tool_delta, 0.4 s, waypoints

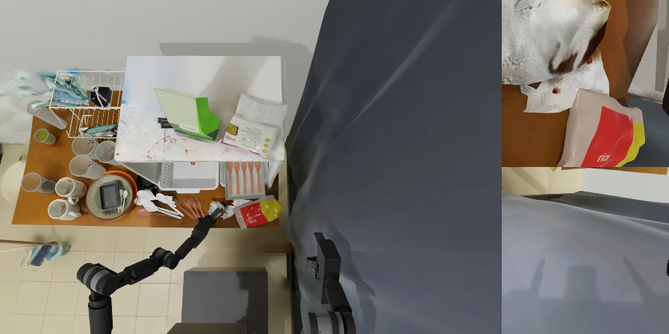R 221 975 -25, -1 83 56, -2 -56 83, 86. L -170 1398 111, 50 55 67, 34 -83 44, 86. Camera 1458, 0 97 25, 100 0 0

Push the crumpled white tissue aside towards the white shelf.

R498500499500500500500 L507507519501499500500
